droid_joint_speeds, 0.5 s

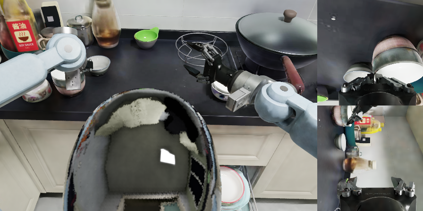R joints -127 -19 107 114 8 3 -1, 577 -88 214, 70 71 0, 0 0 100, 80. L joints 122 39 -110 -98 34 -30 71, 652 273 88, 71 16 -69, -18 98 5, 6. Camera -93 -10 631, 73 0 -69, 3 -100 2

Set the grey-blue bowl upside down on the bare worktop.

[0.00, 0.00, 0.00, 0.00, 0.00, 0.00, 0.00, 0.23, -0.16, 0.03, 0.13, 0.03, -0.08, 0.00, -0.04, 1.00]
